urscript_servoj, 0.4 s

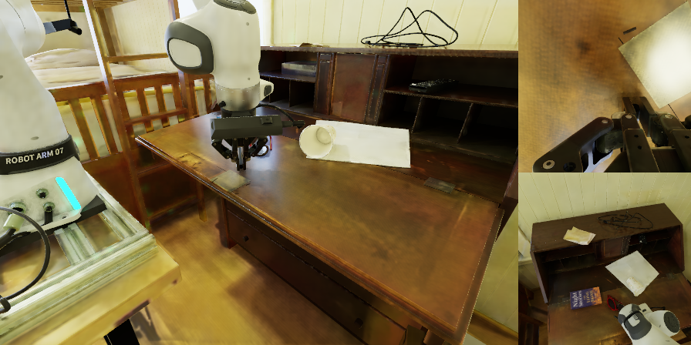R joints -29 7 -1 -154 42 159 -122, 340 -197 7, 13 18 -98, -79 61 1, 12. Camera -37 -623 299, 63 61 -49, 68 -73 -3
servoj([-0.5094, 0.1227, -0.0255, -2.6937, 0.7378, 2.7686, -2.1317])
rq_move(219)

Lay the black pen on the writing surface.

servoj([-0.5094, 0.1227, -0.0191, -2.6937, 0.7564, 2.7738, -2.1435])
rq_move(255)
